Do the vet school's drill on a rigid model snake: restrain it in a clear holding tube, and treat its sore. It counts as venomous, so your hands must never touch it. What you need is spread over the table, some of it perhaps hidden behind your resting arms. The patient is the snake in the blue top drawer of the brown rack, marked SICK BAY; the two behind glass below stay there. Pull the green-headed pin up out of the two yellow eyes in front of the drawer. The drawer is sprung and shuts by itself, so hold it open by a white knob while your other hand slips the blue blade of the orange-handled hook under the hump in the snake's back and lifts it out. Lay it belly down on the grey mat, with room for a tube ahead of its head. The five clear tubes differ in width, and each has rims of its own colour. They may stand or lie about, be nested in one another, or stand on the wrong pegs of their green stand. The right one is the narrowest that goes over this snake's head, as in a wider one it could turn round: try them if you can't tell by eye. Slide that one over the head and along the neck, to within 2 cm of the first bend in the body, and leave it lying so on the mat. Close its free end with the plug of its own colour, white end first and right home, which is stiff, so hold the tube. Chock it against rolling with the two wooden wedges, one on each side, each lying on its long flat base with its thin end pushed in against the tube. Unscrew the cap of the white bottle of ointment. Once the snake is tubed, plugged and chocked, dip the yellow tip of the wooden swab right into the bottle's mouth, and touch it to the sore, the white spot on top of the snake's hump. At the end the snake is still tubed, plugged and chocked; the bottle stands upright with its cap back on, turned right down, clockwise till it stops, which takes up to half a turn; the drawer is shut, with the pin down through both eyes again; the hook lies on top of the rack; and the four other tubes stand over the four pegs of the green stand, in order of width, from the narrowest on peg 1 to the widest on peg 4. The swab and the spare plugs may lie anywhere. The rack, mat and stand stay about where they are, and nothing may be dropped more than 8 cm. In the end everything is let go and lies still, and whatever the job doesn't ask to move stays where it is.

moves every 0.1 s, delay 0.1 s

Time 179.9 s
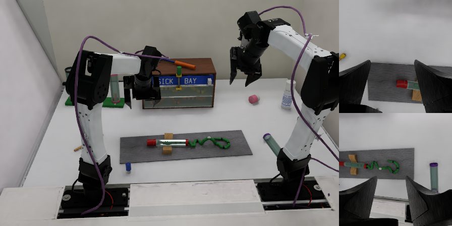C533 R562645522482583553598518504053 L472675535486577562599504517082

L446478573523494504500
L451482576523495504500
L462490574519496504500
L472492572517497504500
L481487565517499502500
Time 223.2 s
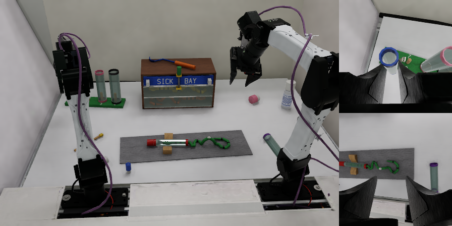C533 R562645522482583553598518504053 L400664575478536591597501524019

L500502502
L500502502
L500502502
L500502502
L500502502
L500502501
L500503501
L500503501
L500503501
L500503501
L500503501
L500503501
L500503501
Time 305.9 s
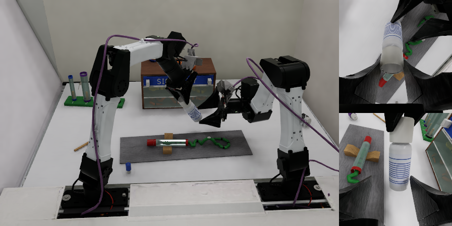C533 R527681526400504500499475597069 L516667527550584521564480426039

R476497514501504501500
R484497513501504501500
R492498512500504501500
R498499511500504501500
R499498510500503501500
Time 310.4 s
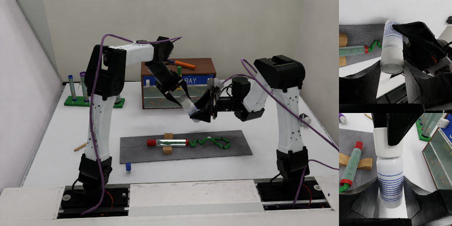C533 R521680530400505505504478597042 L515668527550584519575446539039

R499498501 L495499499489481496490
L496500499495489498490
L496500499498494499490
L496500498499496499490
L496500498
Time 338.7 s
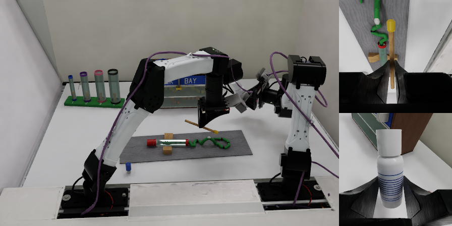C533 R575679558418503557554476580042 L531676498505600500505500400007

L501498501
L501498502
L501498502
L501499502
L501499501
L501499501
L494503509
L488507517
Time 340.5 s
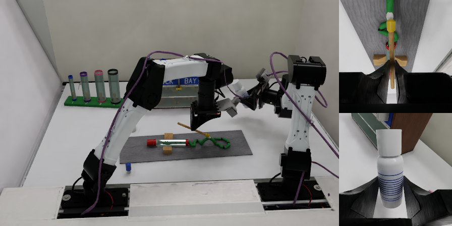C533 R575680558418503557555476580042 L524685505502600498505498400007

L500492500502500497493
L500494499
L500498500
hold
L501504500
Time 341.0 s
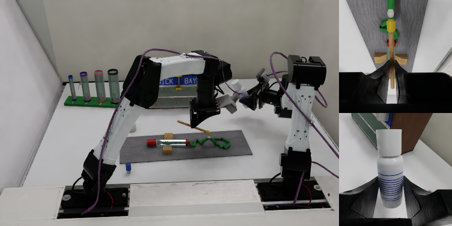C533 R575680558418503557555476580042 L524682505505600501505500400007

L500504499
L500504499
L501506500
L503508500
L504509500
L505511500
L505513500
L504515500498501502493
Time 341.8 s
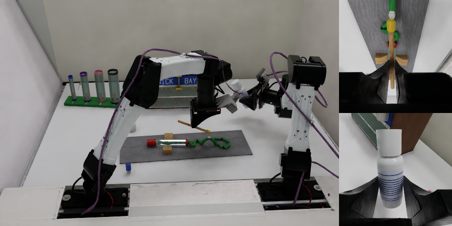C533 R575680558418503557555476580042 L525682506506600501505501400007

L503515500498501502493
L502515499498500503493
L502514499498500503493
L501514498498500503493
L501513499498500503493
L501513499498500503493
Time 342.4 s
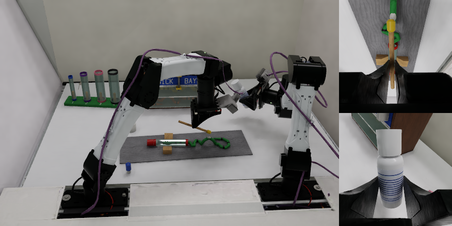C533 R575680558418503557555476580042 L525682506507600502505501400007

L500512499498500502493
L501507499
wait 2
L501497500
L502492500501500498493
L502488500502500497493
L502483500503500496493
L502473501504500494493
L502463500506500491493
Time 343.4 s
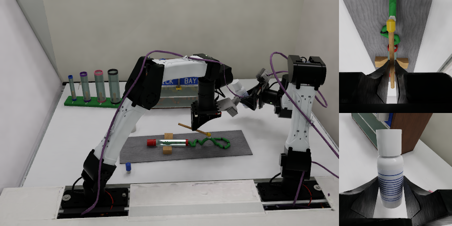C533 R575680558418503557555476580042 L525685506505600500505500400007

L501453500508500489493
L501443500509500487493
L500450499508500489493
L499463499506500492493
L485476512504493491493
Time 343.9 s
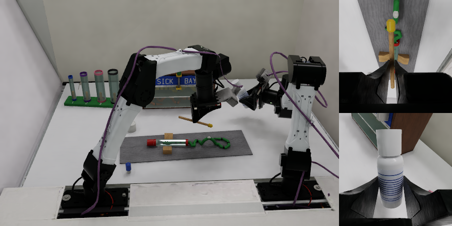C533 R575680558418503557555476580042 L526677507512599506505505400007

L471481525504486489493
L454486542506477485493
L444486558509470480493
L443494564511466477493
L448502565512467476493
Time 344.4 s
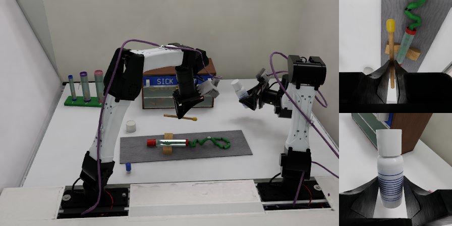C533 R575680558418503557555476580042 L510678517518598510527505404007

L457509561512469477493
L463513560512472478493
L472511553512476480493
L478507548512480482493
L486504540511485485493
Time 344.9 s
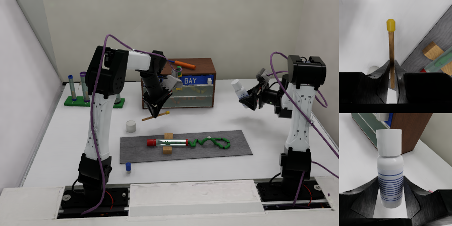C533 R575680558418503557555476580042 L488690536528593526563503422007

L491504533509488487493
L495503525507491490493
L497503519505493492493
L499500513504495494493
L501496509503497495493
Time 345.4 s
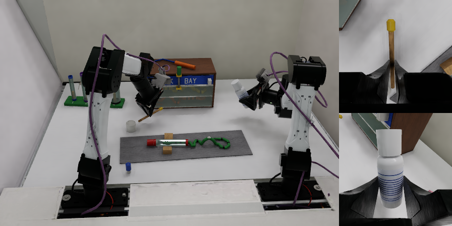C533 R575680558418503557555476580042 L483693545532588536572501431007

L501494507503498496493
L501494506502498496493
L500495506502498497493
L500495505502498497493
L500495505502498497493
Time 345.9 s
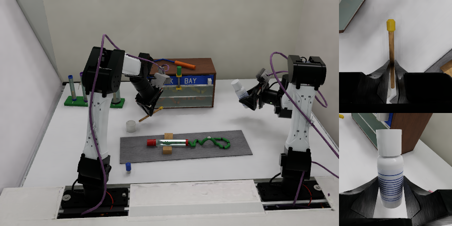C533 R575680558418503557555476580042 L484693546534587537573501431007

L500496503
L500497501
L500497500
L501509500
L500521500
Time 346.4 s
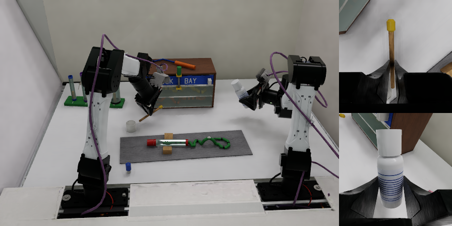C533 R575680558418503557555476580042 L483693547535585538574499433007

L500528500
L500529501
L501521504
L501512504
L501505504
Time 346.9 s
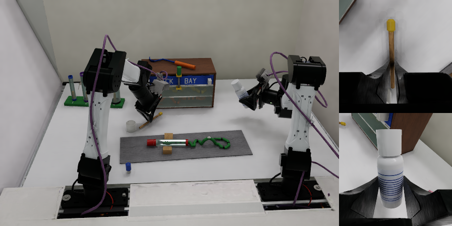C533 R575680558418503557555476580042 L483701546535586538574499433007

L501503503
L500504501499500501524
L500504500499500501524
L500504500499500501521
L500502500
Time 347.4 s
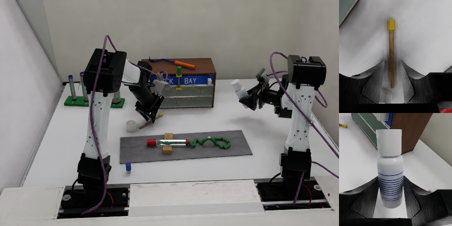C533 R575680558418503557555476580042 L484702547536585539574500433029

hold
hold
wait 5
L497487498
L494475495
L492463492
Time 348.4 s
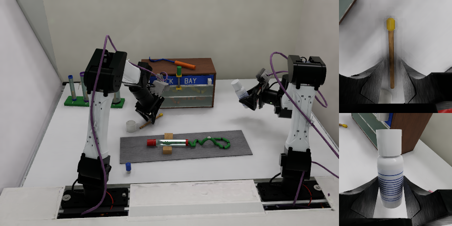C533 R575680558418503557555476580042 L483702546535585538574499433030

L490453490
L486448487501495500508
L484450483500490499508
L480460475495481499510
L477469469491474500505
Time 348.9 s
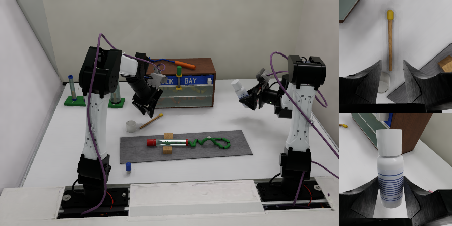C533 R575680558418503557555476580042 L481692543534586537576498435038

L474476466487467500515
L472481465484462500513
L471485467482457500520
L472485470482454500512
L473484476482453500518
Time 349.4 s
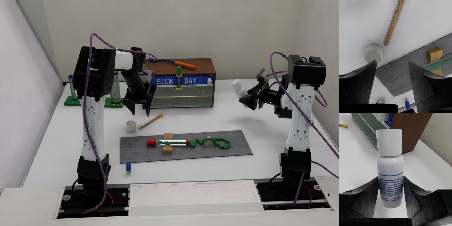C533 R575680558418503557555476580042 L474685533520592533595490470061

L475484480483452500511
L476487484482451501510
L477495485480451501500
L480503489479454501500
L481509491478456501500
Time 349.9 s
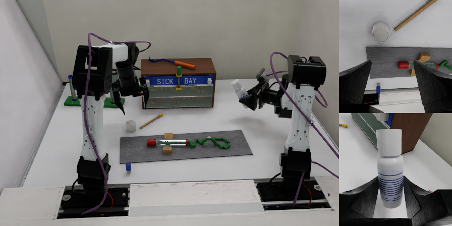C533 R575680558418503557555476580042 L468679530508597525597487521078

L484509494480461502500
L487507497483466502500
L490505497486473502500
L491504496488477502500
L491503494490483502500
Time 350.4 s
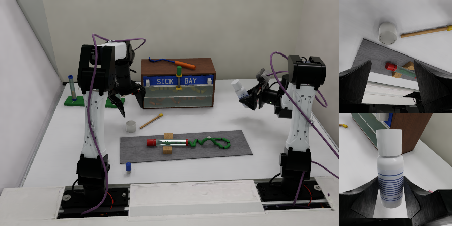C533 R575680558418503557555476580042 L465683533502600508578494562078

L492502493492487502500
L492501491493492502500
L493500491495495502500
L494499492495497502500
L493500492496498502500
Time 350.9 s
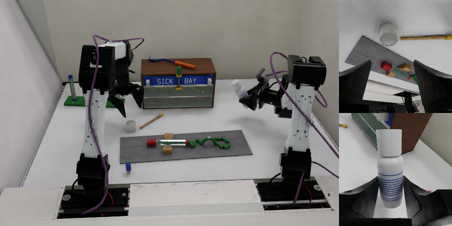C533 R575680557418503557555476580042 L464684534501600502569497573078

L493500492496498502500
L494501492496499502500
L495500494497499502500
L497501496
L498501498
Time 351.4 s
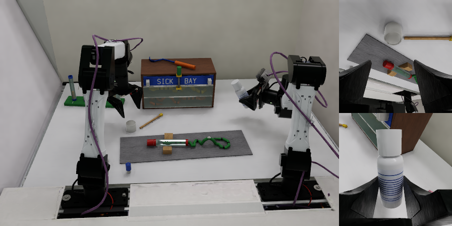C533 R575680557418503557555476580042 L463683532500600499567500574078

hold
hold
hold
hold
L501512501500500500490
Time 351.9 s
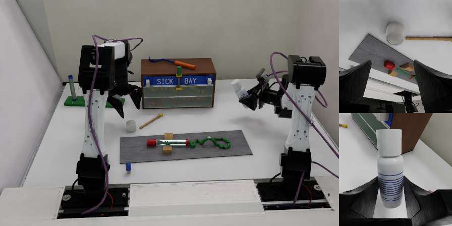C533 R575680557418503557555476580042 L462683532499600498567502574078

L501523502500500500490
L501533502500500500490
L501539503
L501537505
L501533507504500499500
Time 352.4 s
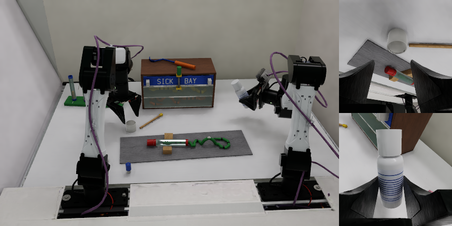C533 R575680557418503557555476580042 L462692530499600495567504574066

L501528507504500499500
L501526507504500499500
L502518507503500499500
L502512505
L502507504
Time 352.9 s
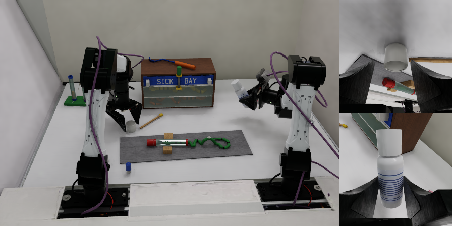C533 R575680557418503557555476580042 L462700531499600497567503574066

L501504502
L501504501
L501504500
L501502500
hold
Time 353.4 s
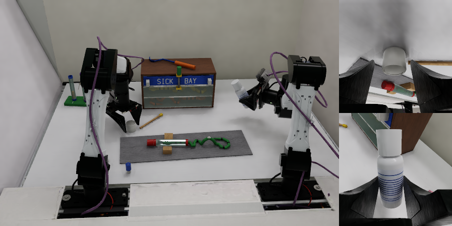C533 R575680557418503557555476580042 L462702532499600498567502574066

hold
hold
hold
hold
L501499499500500500460
L501499499500500500460
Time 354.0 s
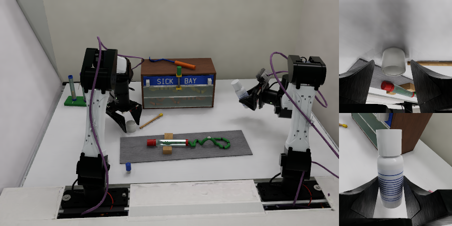C533 R575680557418503557555476580042 L462702532499600498567502574060

L501499499500500500460
L500499499500501500462
L500499499500500500462
L500499499500500500462
hold
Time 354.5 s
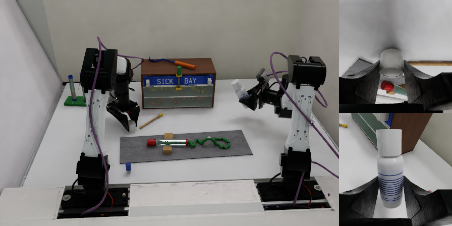C533 R575680557418503557555476580042 L462702532500600498567502574039

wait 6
R483500492500495500490 L500489500
R467500483500490500490 L500479500
R446500472500484500490 L500470501
R430497464501479500490 L501460503
R423493460502477500490 L506454504504501498490
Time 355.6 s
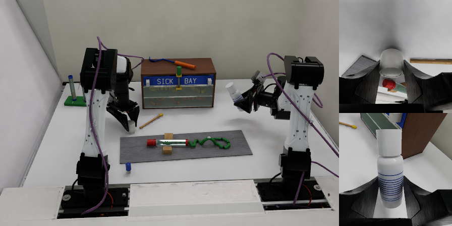C533 R569682555415504553551479584042 L462701531499600496567504574039

R423488459504476500490 L511452500505502496490
R427485460505477500490 L528447494507504491490
R431485462506478501490 L543443491510506486490
R440487467505481501490 L560435489513508480490
R449488473505484501490 L572429487515509475490
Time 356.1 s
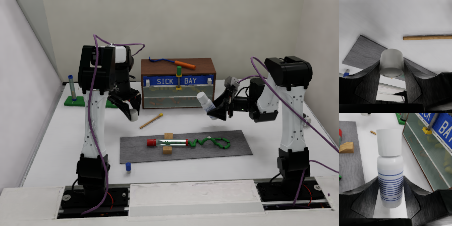C533 R536683537403505522520481596042 L468685531506600503569494572039

R460487482505488501490 L574430486515509474490
R467488488505491501490 L572433486514508473490
R476490493504493501490 L563442489512507476490
R482493496503495501490 L556448493511506478490
R489494500503497501490 L547456497510505481490
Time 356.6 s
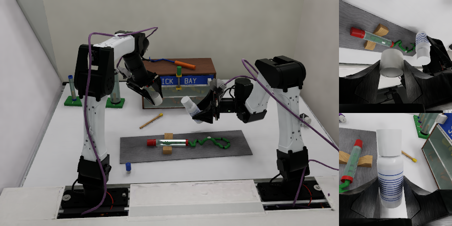C533 R523681529400504507506479598042 L489665524530594514571468563039

R493495502503499501490 L541459501510504483490
R494496502 L532464503510503486490
R495496502 L526467505510503489490
R495496502 L524479508509502491490
R495496502 L524490511508502493490
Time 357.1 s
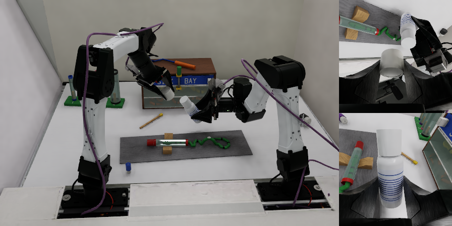C533 R522680529400504506505478598042 L500657521543588517568456559039

R495496502 L521492511507502493490
R496497502 L517493509506502494490
R498498501 L512495506504502495490
L511496505503502496490
L510496503503502496490
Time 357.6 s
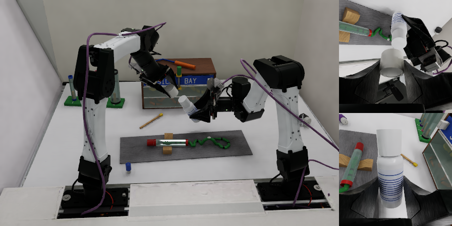C533 R520680529400504505504477597042 L504656523546586521566451556039

L510496503503502496490
L509497503502502497490
L507497502
L504498501
L502499502
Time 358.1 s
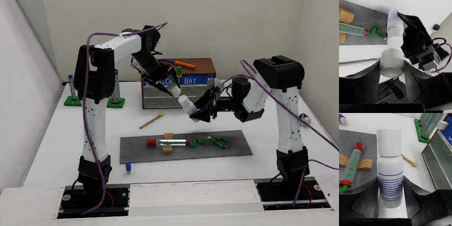C533 R520680529400503505504477597042 L506655523549585521566448554039

L501499502
hold
hold
hold
hold
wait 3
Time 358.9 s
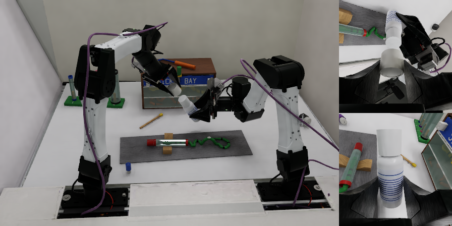C533 R520680529400503505504476597042 L506655524549584522566447554039

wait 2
L500505502498501499490
L502508504497502498490
L505512505497502498490
L506513504498502499490
L505507503
L503502502
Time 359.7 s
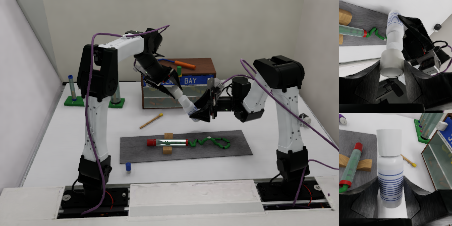C533 R520680529400503505504476597042 L508658525550585518566450556039

L502500501
hold
hold
hold
hold
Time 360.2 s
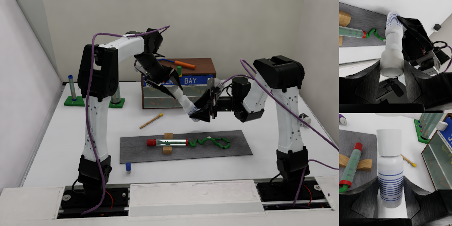C533 R520680529400503505504476597042 L508659525550585518566449555039

hold
L500502499
L499502498
L499503498
L498502498
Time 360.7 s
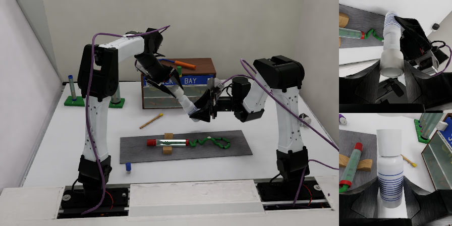C533 R520680529400503505504476597042 L509658526551584519566448554039

L499501498
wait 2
L500501499
L502502500
L503505500
L505505502
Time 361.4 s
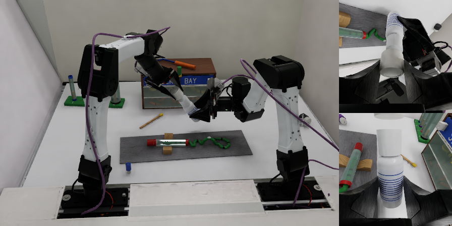C533 R520680529400503505504476597042 L509660525551584518566448555039

L505505502
L505505503
L505507504
L505509503
L506510504
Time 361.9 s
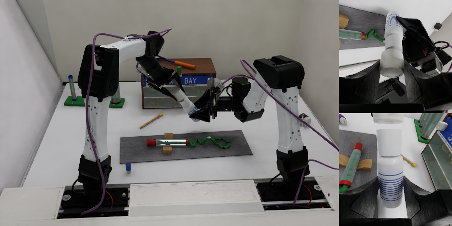C533 R520680529400503505504476597042 L510661525552584518566447553039

L506511504
L505512505
L505513505498497501490
L505514506498497501490
L506514505498497501490
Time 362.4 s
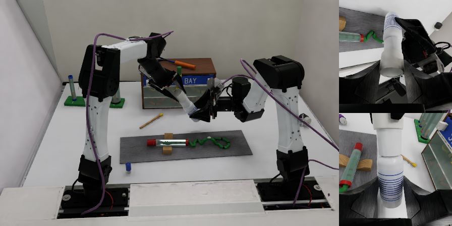C533 R520680529400503505504476597042 L512662526552583519567446552039

L505515505498497501490
L505515505498497501490
L505514505498497501490
L505515505497497502490
L505515505497497502490
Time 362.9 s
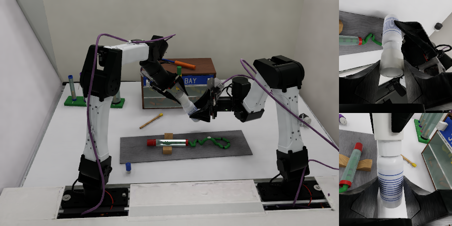C533 R520680529400503505504476597042 L513665526553583519567446551039

L505514505498497502490
L503511504498497502490
L502509503498497502490
L501508503498497502490
L501508503498497502490
L501508503498497502490
L501509503498497502490
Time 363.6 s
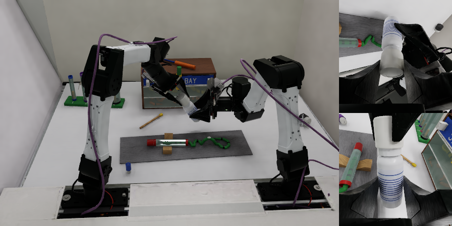C533 R520680530400503505504476597042 L515667527553583518567446552039

L501508503499497502490
L500506502
L498502501
L497501501
L497500500
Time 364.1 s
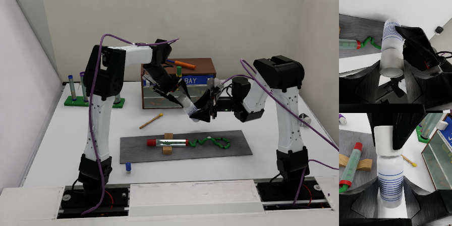C533 R520680530400503505504476597042 L516669527552584518566448554039

L497500500
L497500500
L498500500
L498500500
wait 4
L500502500
L502504500
L502504500
L501503501
R500498501 L500502501
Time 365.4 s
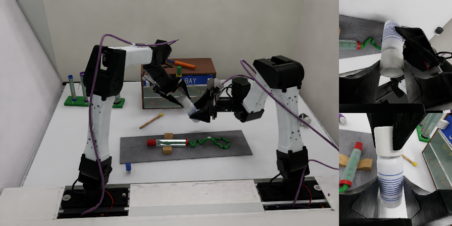C533 R520680530400504506505477597042 L516670528551584519566448554039

R500498501 L501502500
R500498501 L501502500
R500498501 L501502500
R500498501 L501502500
R500498501 L500502500
R500498501 L501502500
R500498500
R500498500
R500498500 L501501501503505501490
R500498500 L501501501506510502490
R500498500 L501500501509516504490
R500498500 L502500501511520505490
R500498501 L502499502513523506490
L502499501515526506490
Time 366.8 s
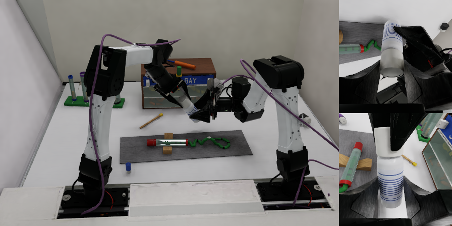C533 R520680530400504506505477597042 L516670528551584519571446545039

L503499501518531507490
L503499501520535508490
L504499501522539509490
L505498500524541509490
L505498499525543509490
